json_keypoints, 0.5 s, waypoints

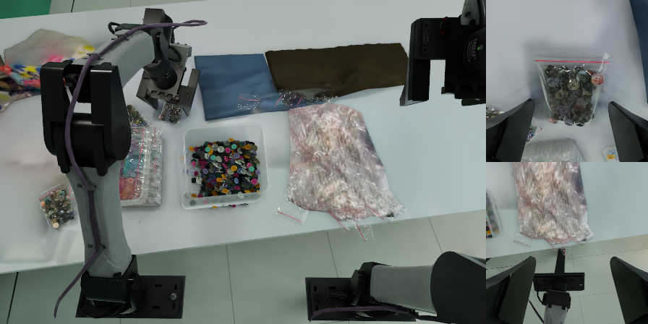R 270 -280 324, 48 -2 -87, -1 -100 2, 87. L 461 198 18, 22 -6 -97, -24 -97 1, 87. Camera -16 3 701, 42 1 -91, 1 -100 0
{"right": {"points": [211.4, -277.1, 429.2, 270.1, -226.4, 323.2, 269.0, -333.4, 325.4]}, "left": {"points": [434.5, 204.8, 134.6, 448.3, 145.7, 18.1, 473.9, 249.6, 17.6]}}

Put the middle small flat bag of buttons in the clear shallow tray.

{"left": {"points": [439.5, 205.0, 127.1, 461.8, 165.0, 11.3, 477.3, 230.0, 11.1]}}
